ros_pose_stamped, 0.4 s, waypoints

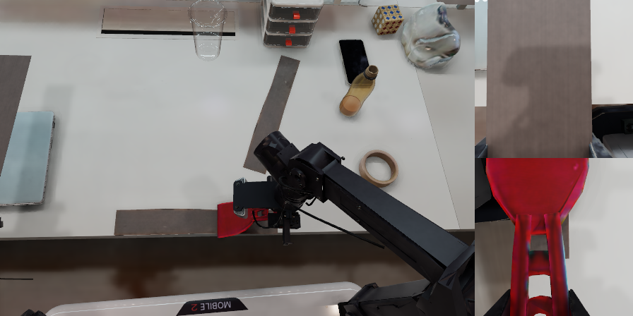R 218 -145 90, 2 7 -100, 100 -10 2, 36. L 212 408 174, 44 0 -90, -4 -100 -2, 64. Camera -3 10 859, 41 -10 -91, -8 -99 7
right_pose: {position: {x: 0.2184, y: -0.1454, z: 0.0899}, orientation: {x: -0.739, y: -0.672, z: -0.034, w: 0.019}}
right_gripper: {position: 0.0363}
left_pose: {position: {x: 0.2116, y: 0.4084, z: 0.1742}, orientation: {x: -0.973, y: 0.023, z: -0.228, w: 0.005}}
left_gripper: {position: 0.0645}

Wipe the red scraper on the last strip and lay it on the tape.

right_pose: {position: {x: 0.2184, y: -0.1935, z: 0.1231}, orientation: {x: -0.767, y: -0.640, z: -0.049, w: 0.021}}
right_gripper: {position: 0.0197}
left_pose: {position: {x: 0.2174, y: 0.3962, z: 0.1720}, orientation: {x: -0.973, y: 0.013, z: -0.229, w: 0.006}}
left_gripper: {position: 0.0497}
